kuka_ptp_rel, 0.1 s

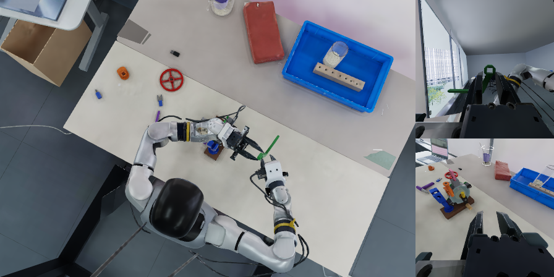R joints -30 -112 59 -27 81 -16 13, 278 -185 162, 71 52 -48, 62 -78 7, 24. L joints -83 24 -71 13 -93 -30 -40, 242 -138 371, -21 -83 52, -98 19 -10, 20. Camera 49 -72 1468, 16 7 -98, 40 -91 0

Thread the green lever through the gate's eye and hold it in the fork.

R: PTP_REL {A1 0.33, A2 1.52, A3 0.31, A4 -1.08, A5 -3.91, A6 -2.75, A7 -4.48}
R: GRIP(24.4)
L: PTP_REL {A1 2.03, A2 0.93, A3 0.30, A4 -1.39, A5 -0.67, A6 -1.04, A7 1.94}
L: GRIP(0.0)
